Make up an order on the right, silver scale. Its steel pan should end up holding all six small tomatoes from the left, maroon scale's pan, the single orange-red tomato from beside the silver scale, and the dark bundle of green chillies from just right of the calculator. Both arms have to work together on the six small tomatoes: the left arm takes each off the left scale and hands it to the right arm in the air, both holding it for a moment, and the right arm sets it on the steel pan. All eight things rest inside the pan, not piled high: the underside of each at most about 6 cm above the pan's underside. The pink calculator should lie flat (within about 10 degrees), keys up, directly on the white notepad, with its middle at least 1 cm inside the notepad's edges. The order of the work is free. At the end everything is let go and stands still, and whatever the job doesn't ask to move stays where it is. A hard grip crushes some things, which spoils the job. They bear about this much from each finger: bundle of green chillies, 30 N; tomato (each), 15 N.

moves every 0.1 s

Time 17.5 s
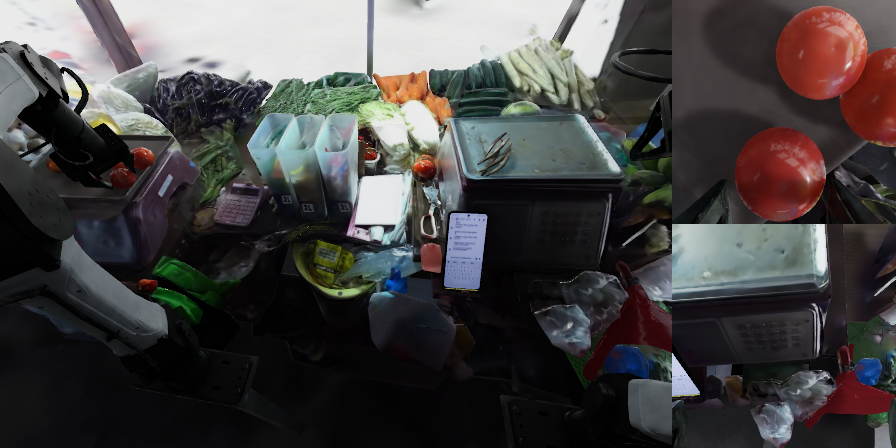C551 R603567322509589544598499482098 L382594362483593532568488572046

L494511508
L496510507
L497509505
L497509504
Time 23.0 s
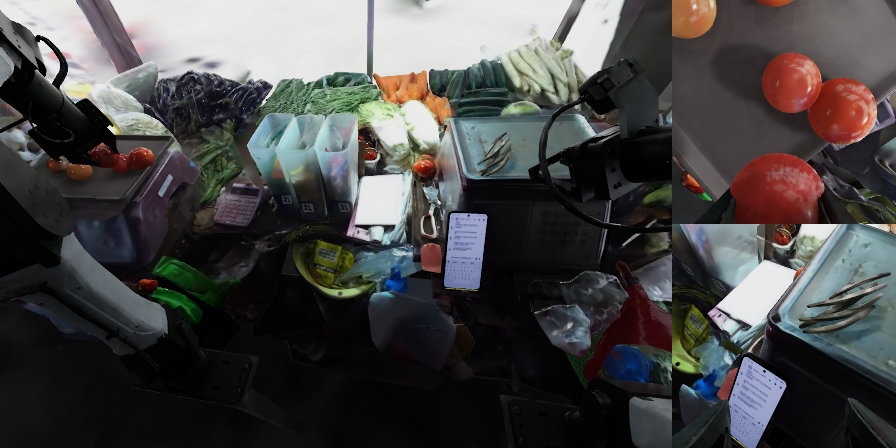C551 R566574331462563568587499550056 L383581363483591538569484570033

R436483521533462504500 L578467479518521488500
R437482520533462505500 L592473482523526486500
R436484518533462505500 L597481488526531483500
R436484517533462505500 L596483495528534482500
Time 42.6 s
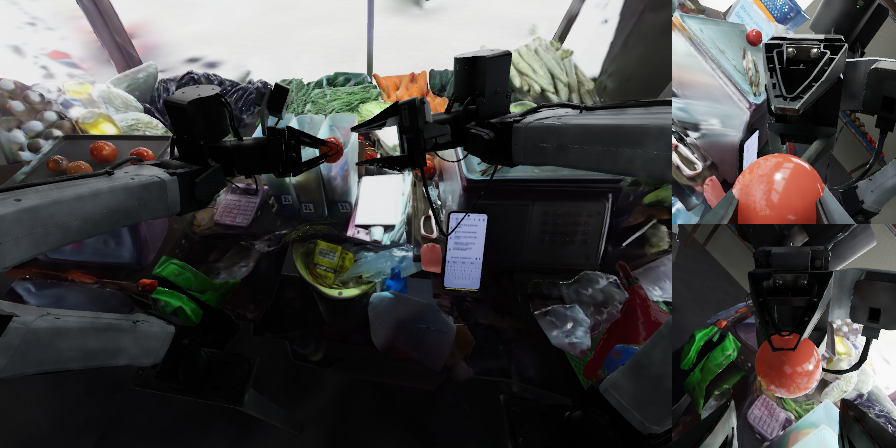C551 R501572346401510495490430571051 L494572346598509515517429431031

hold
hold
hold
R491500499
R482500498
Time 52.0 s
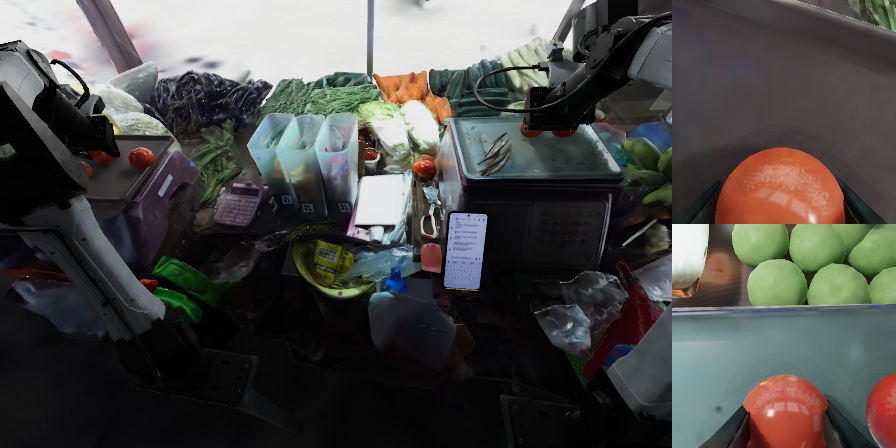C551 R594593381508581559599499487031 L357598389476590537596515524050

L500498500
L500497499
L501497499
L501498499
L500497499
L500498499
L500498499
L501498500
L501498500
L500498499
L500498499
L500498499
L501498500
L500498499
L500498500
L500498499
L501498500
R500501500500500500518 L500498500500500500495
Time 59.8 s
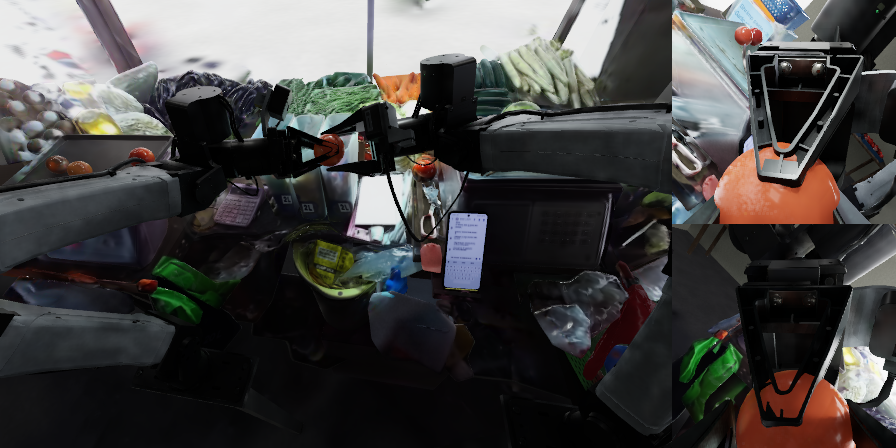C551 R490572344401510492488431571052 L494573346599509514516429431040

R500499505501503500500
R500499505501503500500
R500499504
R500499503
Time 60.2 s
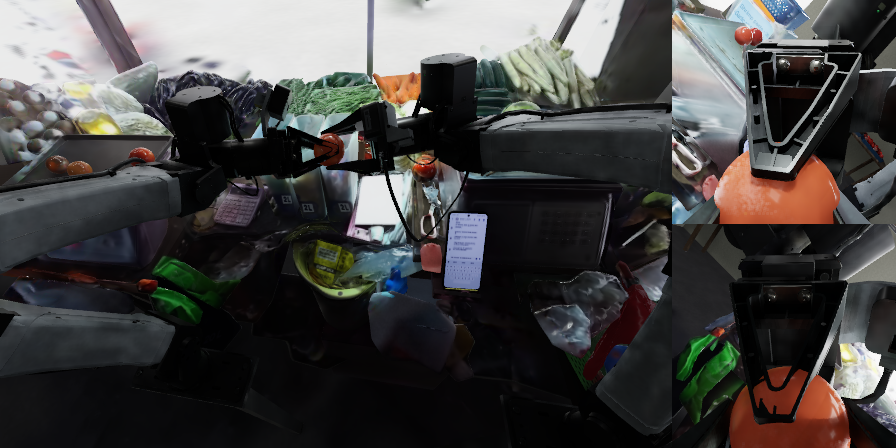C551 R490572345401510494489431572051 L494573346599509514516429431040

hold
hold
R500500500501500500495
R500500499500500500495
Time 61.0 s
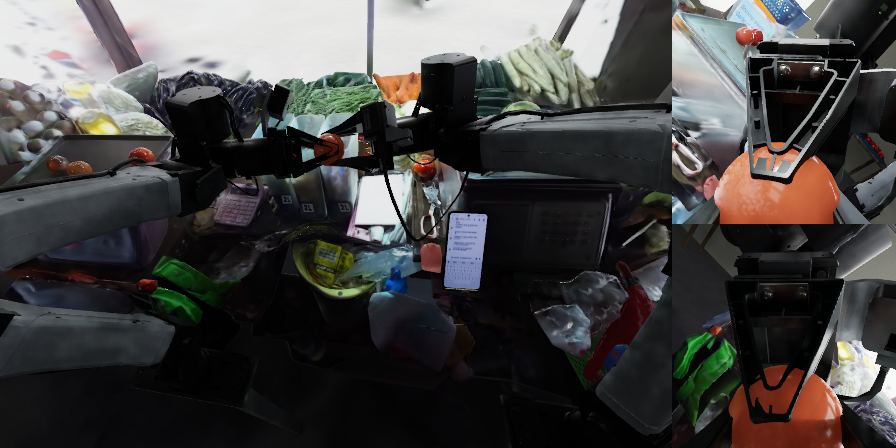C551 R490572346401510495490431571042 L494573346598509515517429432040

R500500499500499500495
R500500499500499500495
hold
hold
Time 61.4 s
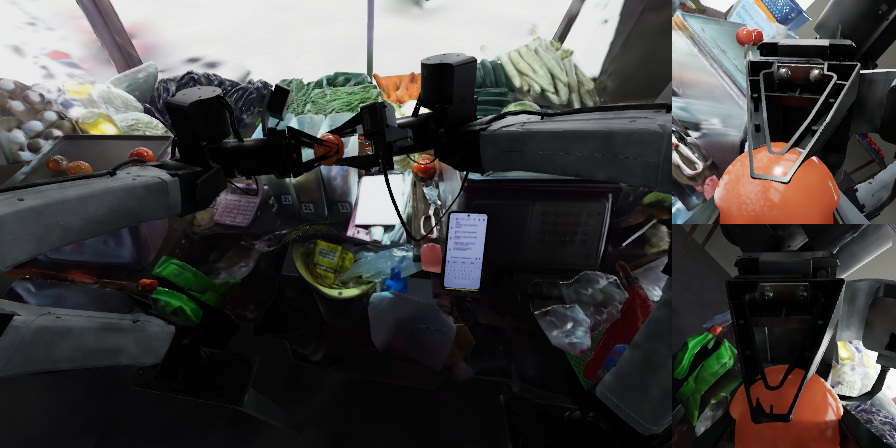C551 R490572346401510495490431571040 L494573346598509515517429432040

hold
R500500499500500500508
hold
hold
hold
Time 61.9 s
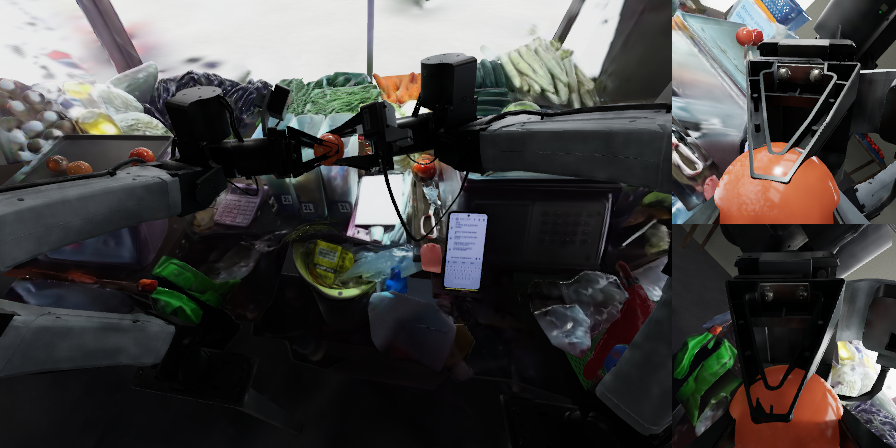C551 R490572346401510495490431571040 L494573346598509515517429432040

L500499500500500500523
L500499500500500500523
L500499500500500500514
hold
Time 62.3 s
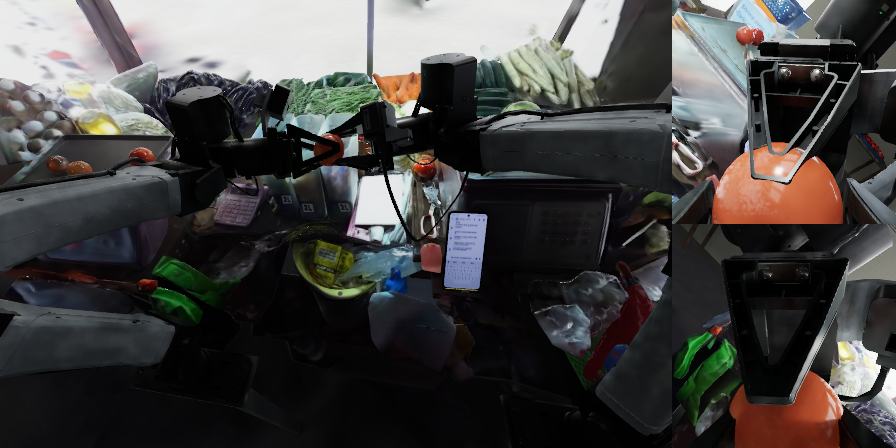C551 R490572346401510495490431571040 L494573346598509515517429432062

hold
hold
R510499501 L490499498
R520498501 L480498497
R541497503498504499500 L462496494501500501500
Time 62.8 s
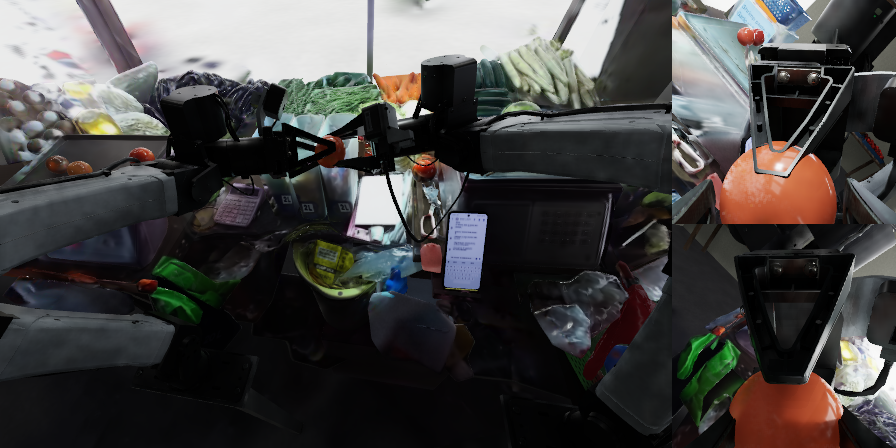C551 R491573346401510495489432572040 L490572346598509516518429432063

R560493505496509498500 L447496491500499502500
R571487506490522496500 L447500492499498505500
R571485505485531494500 L454503493497497507500
R565490505479538492500 L459507499495494511495
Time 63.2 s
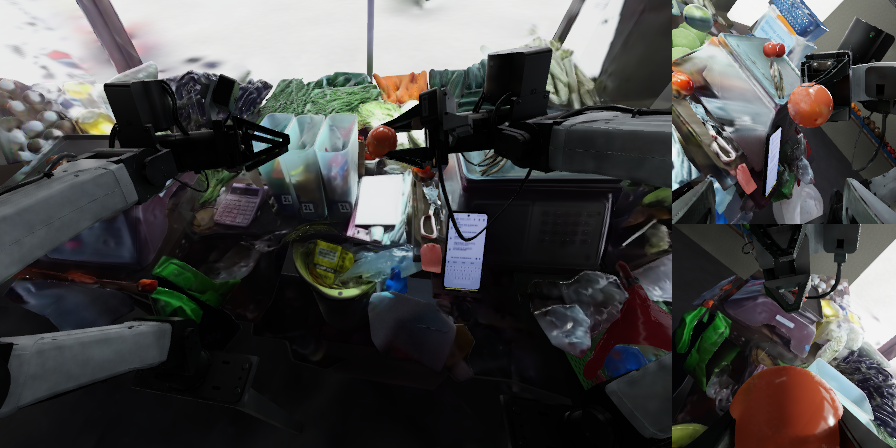C551 R513570347402515516503439579040 L473569348596514525527432432062

R563496512474543491500 L459511503493490514495
R565504516470547490500 L447515511491483521495
R570510518468550491500 L435521518489477526495
R575514518467551492500 L424525523486472531495
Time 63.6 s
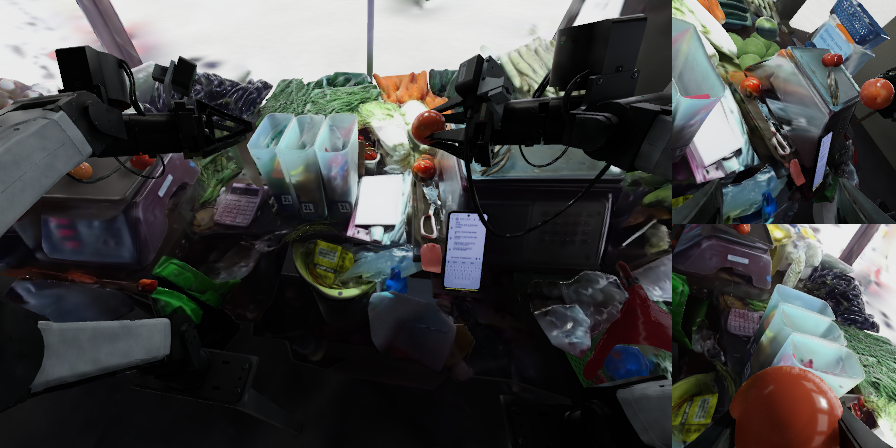C551 R531568350419530549535457584040 L455567356584532544554439442054

R579513517468551493500 L420528522485471533495
R584510517469552495500 L418528520483472534495
R588507515471552497500 L414527520482473534495
R592507513473553500500 L412526518480476534495
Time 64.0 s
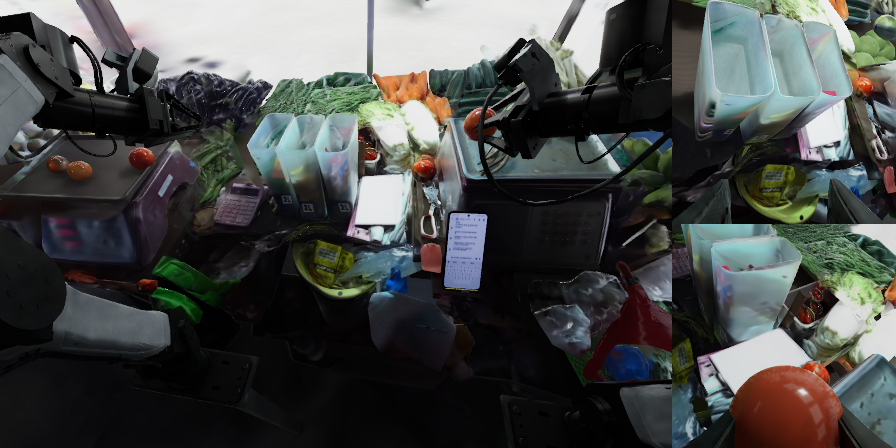C551 R552571355446550568566476571040 L432570365557557560582455465048

R595509512474553502500 L410525515478478534495
R593513512476550504500 L415524508475483531500
R589516512477547506500 L420523502474487528500
R579515509481542506500 L427526498474490524500
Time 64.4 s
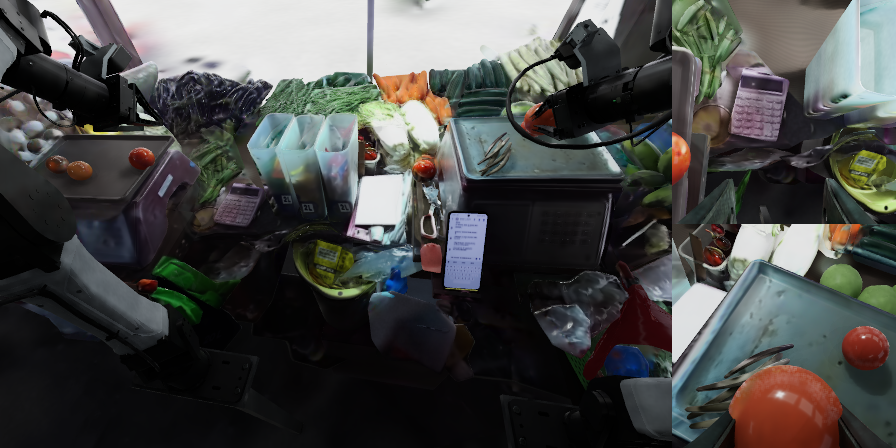C551 R580574359480567572593491534040 L406572375522579557597481489043

R571510507484538505500 L432529496474492521500
R559506504487532504500 L448534495478495515500
R551503503490528503500 L460537496483497510500
R540502501492523502500 L474537495488498505500
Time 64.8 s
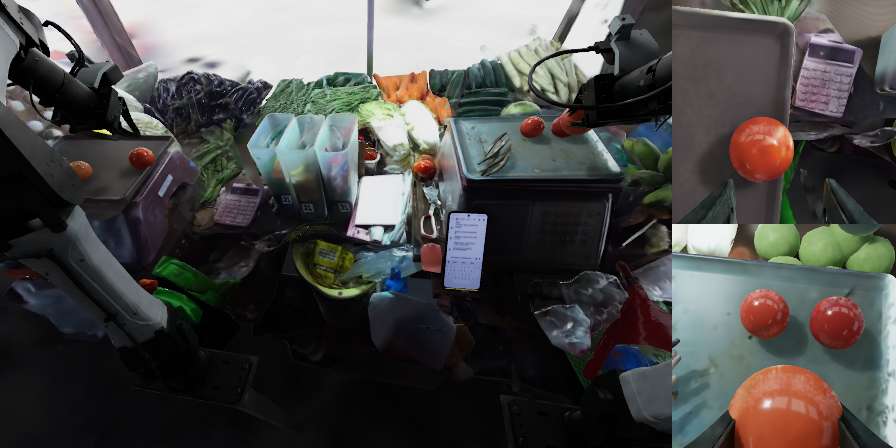C551 R600578362500577563600499501040 L387580378503591542600498497043

R533501500494519501500 L480533498493499503500
R523499499496513500500 L487526498495499501500
R517497498498509500500 L491520498496499500500
R512496498499506499500 L494514498496499500500
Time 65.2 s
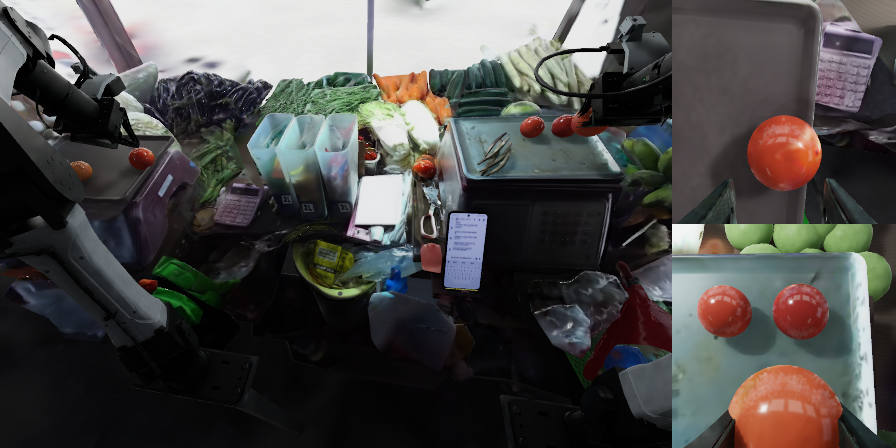C551 R604579362505581559600501491040 L384584378500592540600501497043

R510495500500504499500 L496513497496499499500
R510494501501504499500 L497513496496499499500
R510495501501504499500 L497512496496499498500
R508495501501503499500 L498508496497499499500
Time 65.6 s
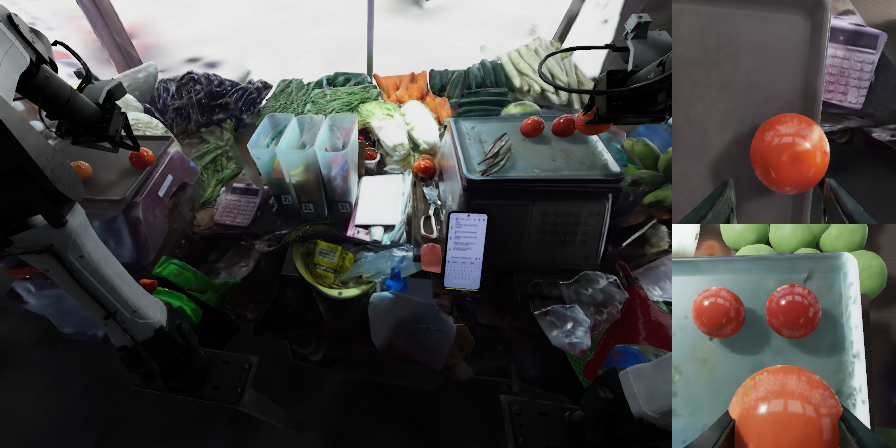C551 R606579362506581559599501488040 L383587378501593537600500498043

R505497501 L499504498
R502499501 L501501498
L502500499
L502500499
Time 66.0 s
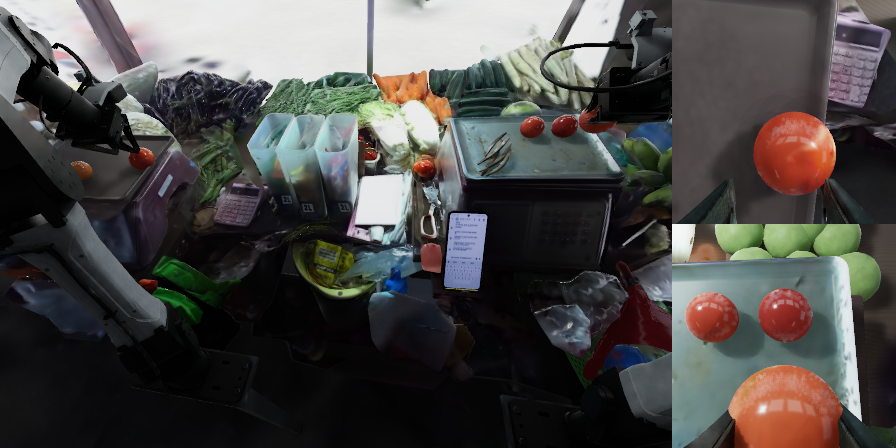C551 R606578362507580559599500487040 L382588377500593537600500498043

L502500499
hold
R501511504 L502508503
R501521509 L501517507
R502531513 L501522509
R502537515 L499521513
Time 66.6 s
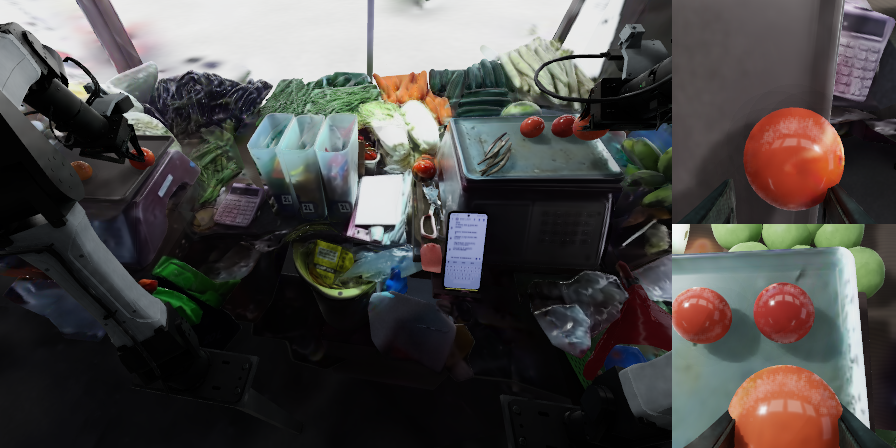C551 R607584364507581558599501487040 L382594377502594534600499498043

R501531515 L499515514503499501495
R501523515503500499500 L499510514504500501495
R500513513504500499500 L500504512503500501495
R500508510504499499500 L500501509503500501495
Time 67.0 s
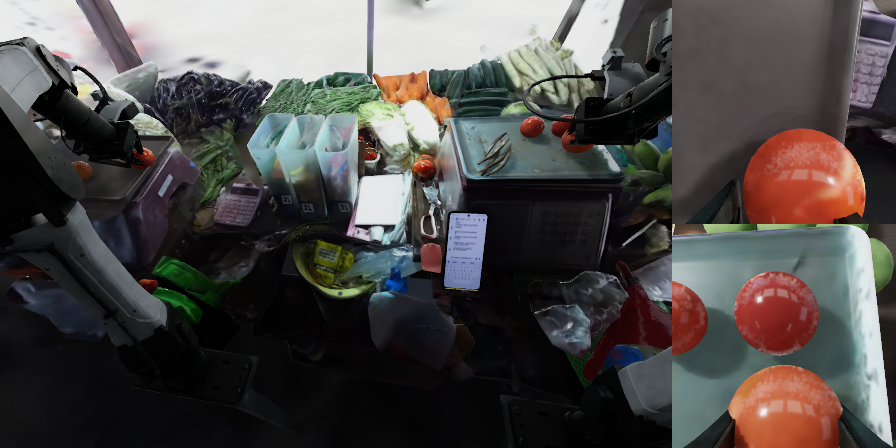C551 R608592367508581558599500486040 L382597379501594535600499498037

R499505507 L501500508502500501495
R498504504 L502500506
R497504503 L502500505
R496505502 L502500505
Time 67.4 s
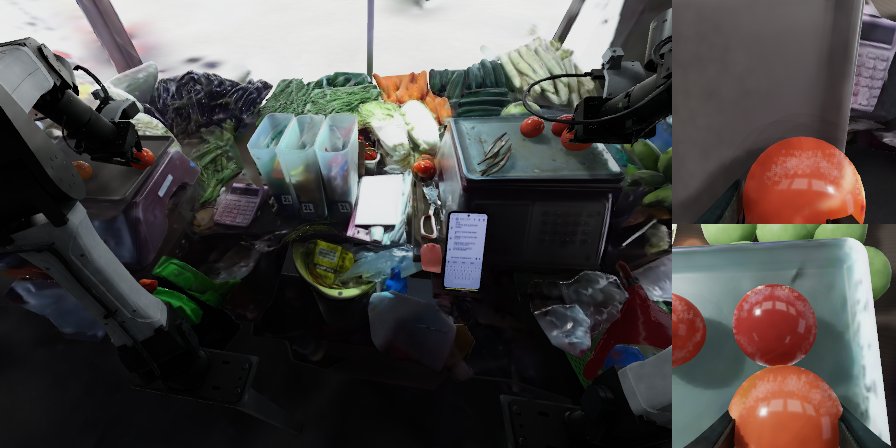C551 R608591368508580559599500486040 L382597380501593536600500498033

R496505501 L502500504
R496505501 L501500503
R498505500
R499503500
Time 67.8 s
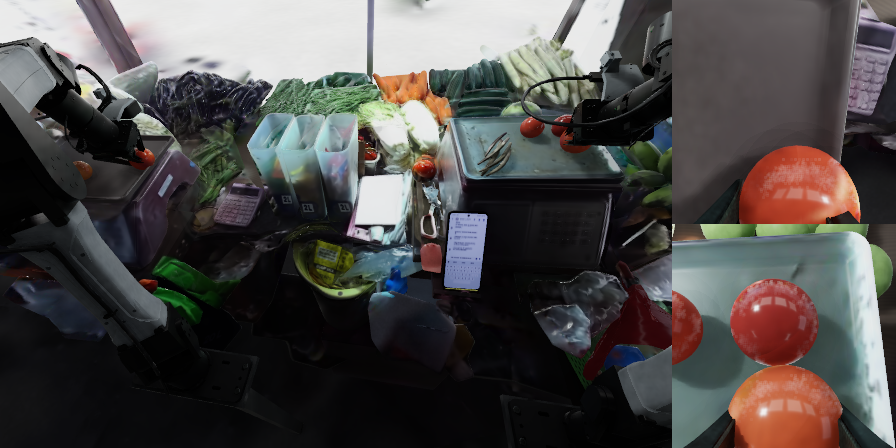C551 R608593368508580559599500486040 L382597380500593536600500498033

hold
hold
hold
R499500500499500500519 L500499500500500500495
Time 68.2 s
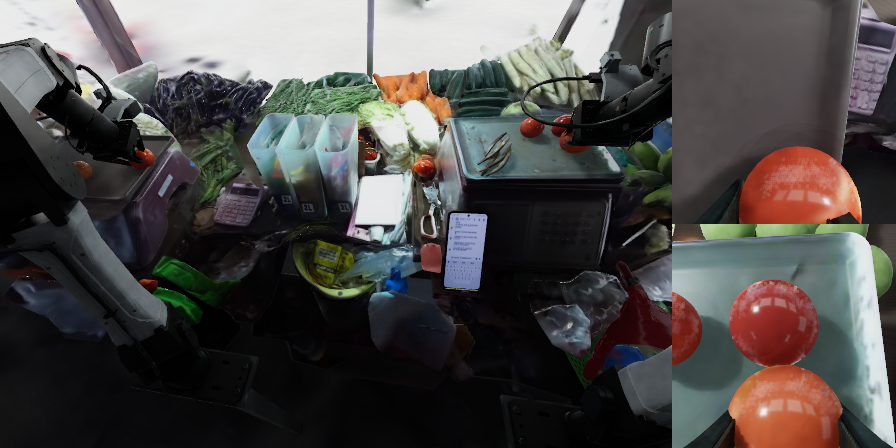C551 R608593368508580559599500486043 L382597380500593536600500498032

R499500500499500500519 L500499500500500500495
R499500500499500500511 L500499500500500500495
L500499500500500500495
R499493497500499500500 L500499500500500500495
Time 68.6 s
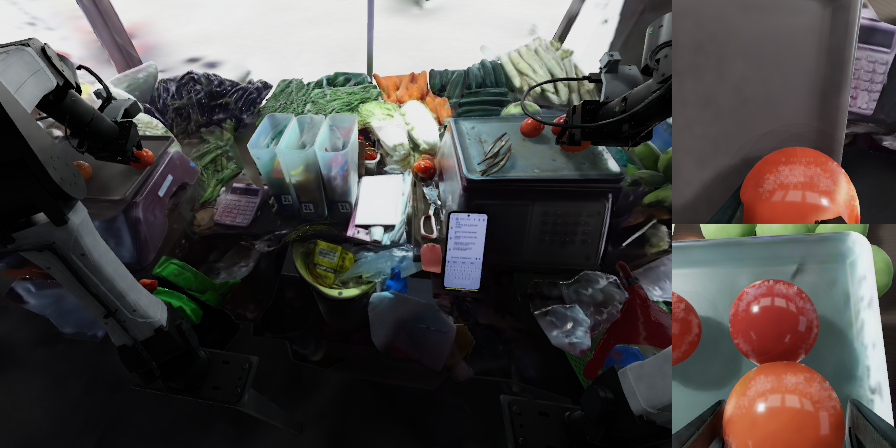C551 R608593368508580559599500486058 L382598380500593536600500498025

R498486495502499500500 L500499500501500500495
R497471490504498499500 L500499500500500500495
R498455485507497499500
R487438478511491498500
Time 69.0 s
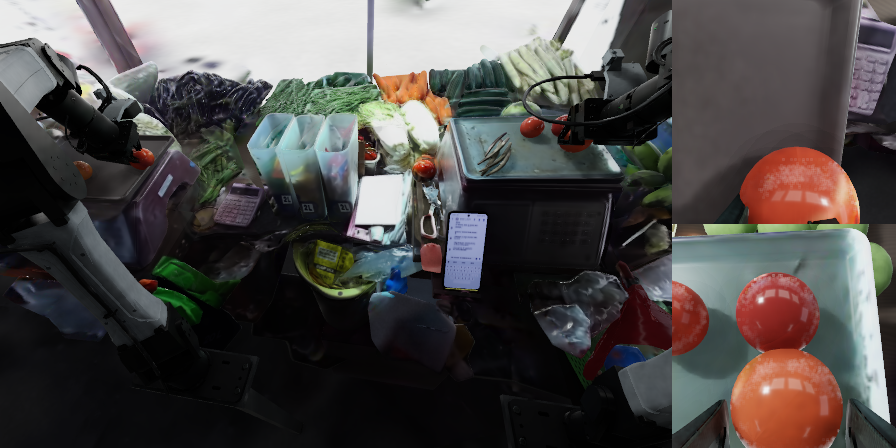C551 R608591366508581559599500487058 L382598380500593536600500498021

R476428474515485498500
R456444474516476497500 L500489499
R439465477516469496500 L500478497502500500500
R427486480514465495500 L503455493504500500500
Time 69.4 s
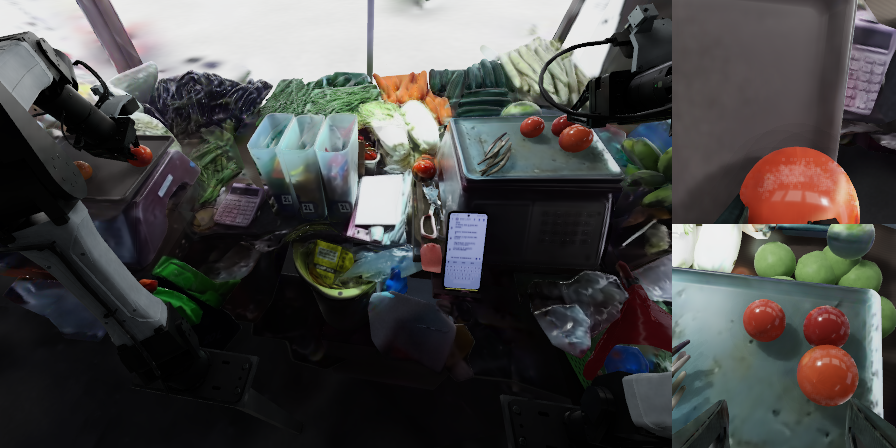C551 R599573359500570571600497503058 L382596380500593536600500498021

R421495485514462495500 L507439488505500500500
R423491489517462495500 L532441483510503494500
R425486489519462495500 L556454478514505488500
R425483488521461496500 L578471473516507482500
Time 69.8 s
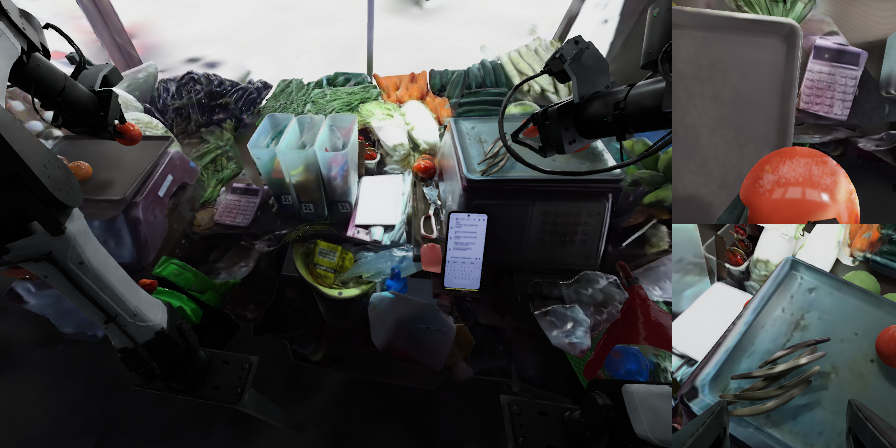C551 R571576354472563573589489544058 L390580376504589545600497497021

R424482487522461497500 L590476478520509479500
R425483487524460498500 L594478484522512476500
R426484487525459500500 L593479487522513474500
R429483488526459502500 L594481487519517470500
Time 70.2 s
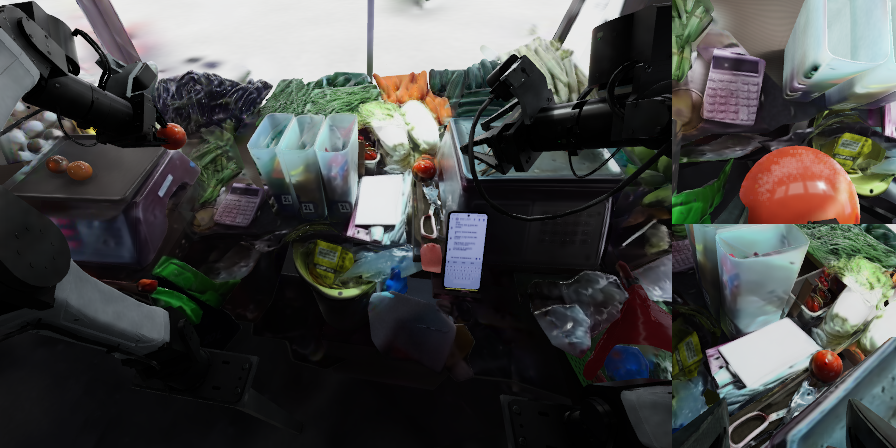C551 R548575351445551566565477572058 L420577367529579555596476483021

R431483488527459504500 L595482485517520468500
R434485490527459506500 L595483482514523466500
R437489490527459507500 L596483479512525465500
R441489489526459509500 L596482476511527464500
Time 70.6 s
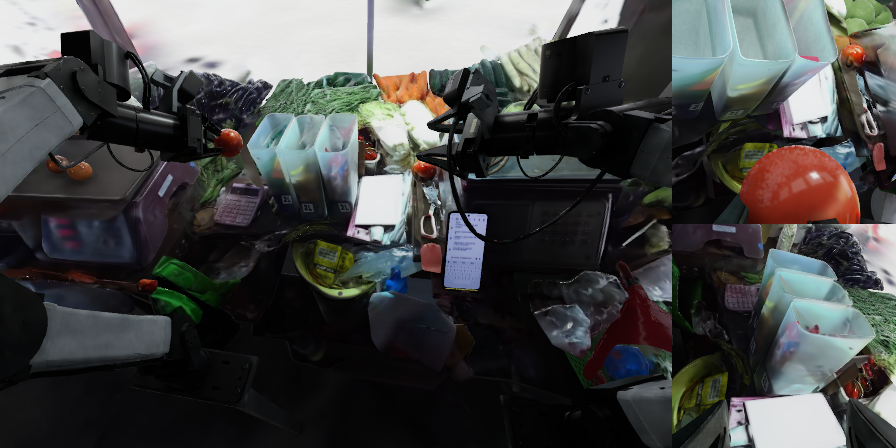C551 R530574350423538552539464585058 L446578360559563551581454463021

R444487487526460510500 L595481475511528463500
R450486486525462510500 L586479477511526465500
R455482486525465511500 L577475479511524468500
R462478487523469510500 L561471485512519472500
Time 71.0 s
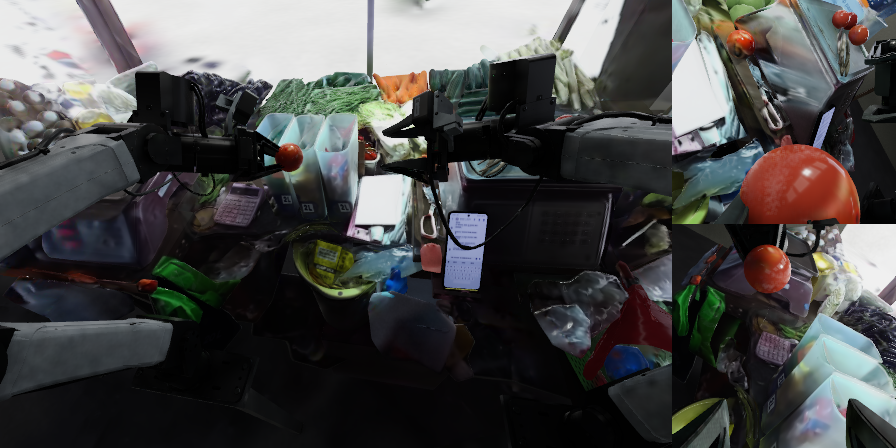C551 R512576349405522524509449585058 L477580350588536529547431445021

R466478487522471510500 L551470487512516475500
R473481488518476508500 L537473491511512480500
R478486488515479507500 L528477493510510484500
R483489489511483505500 L522479494509508486500
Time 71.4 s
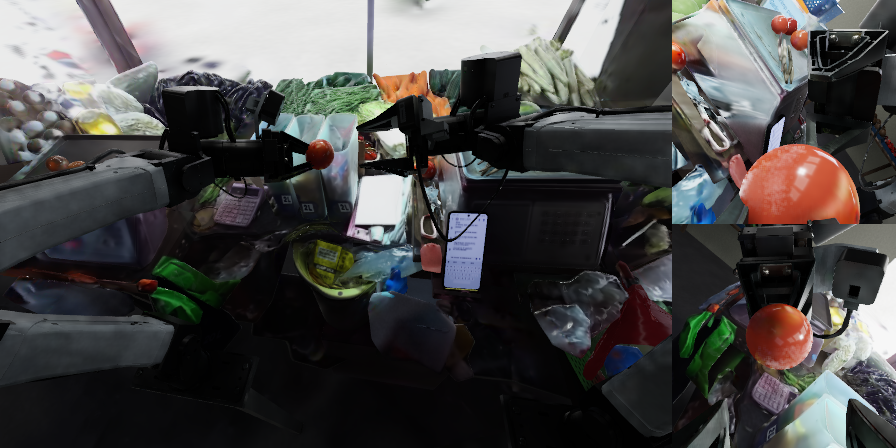C551 R503573348401513505495436576058 L489577348596519520528427438021

R486490490509485505500 L519483493508508488500
R491492492506489504500 L513486493507506491500
R496494493504493503500 L506487494507504494500
R499494494502495502500 L501488495507502496500
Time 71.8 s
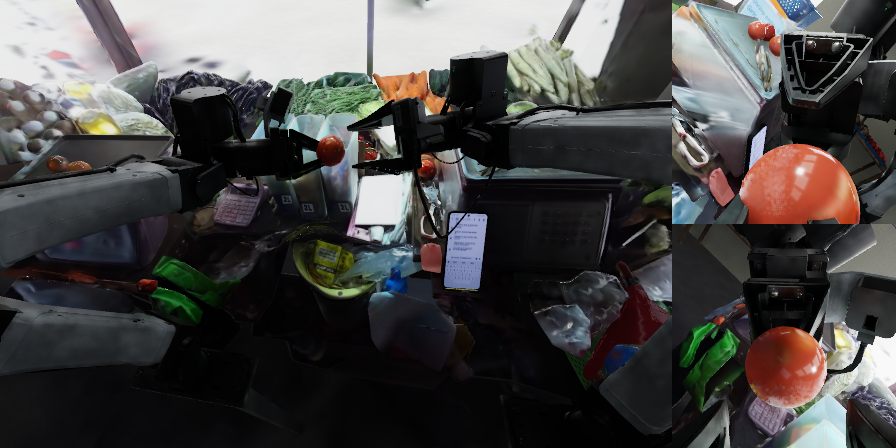C551 R500572347401511498491431572058 L493575347598513516520426435021

R499494495502496501500 L500491495506502497500
R499495496501497501500 L500493495505502497500
R499496496 L500493495505502497500
R500498496 L500494495504502498500
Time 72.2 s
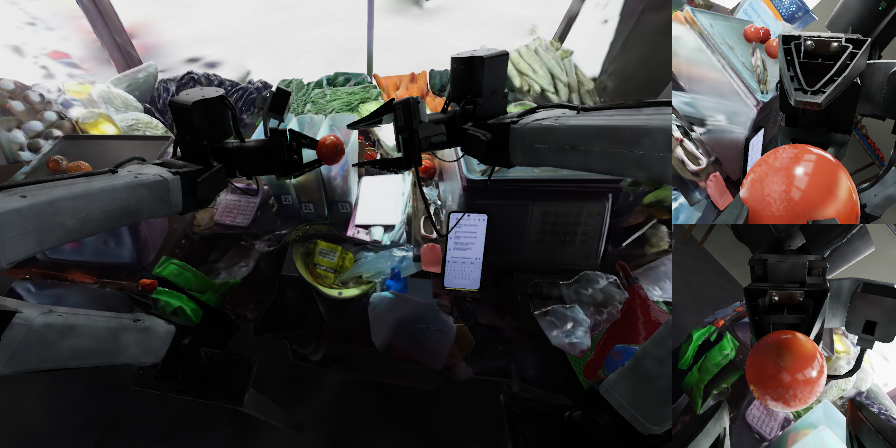C551 R500571346401510496490430571058 L494574347598511516519427434021

R500498497 L500494496504502499500
R500498499 L500495497503501499500
L500497498
hold
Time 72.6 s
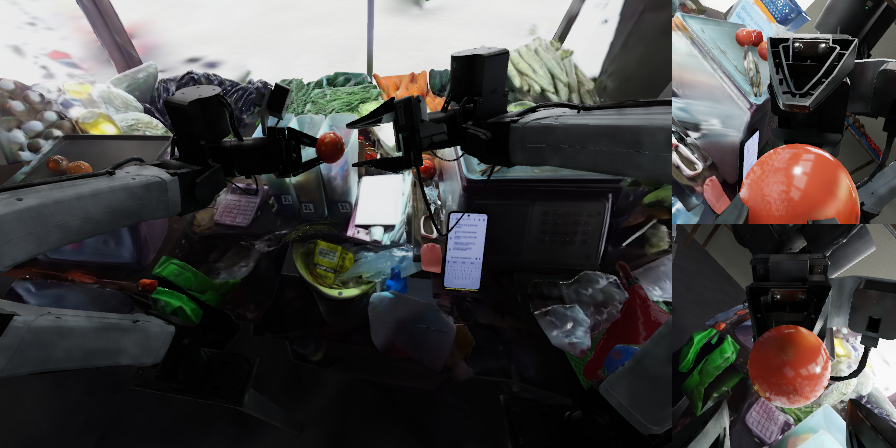C551 R500570346401509495490430571058 L494573346598509515517429431021

hold
hold
hold
R491501499
